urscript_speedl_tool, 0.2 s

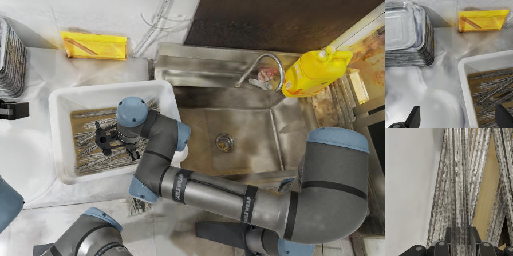R 21 886 224, 2 100 -6, -41 6 91, 26. L -252 539 204, -5 88 47, 100 1 9, 88. Camera 955, 26 91 33, 96 -28 0

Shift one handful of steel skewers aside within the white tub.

speedl(in_tool([0.010, -0.053, 0.060, 0.95, 0.16, 0.35]), a=5) # right
rq_move(255) # right
speedl(in_tool([0.000, 0.000, 0.000, 0.00, 0.00, 0.00]), a=5) # left
rq_move(0) # left
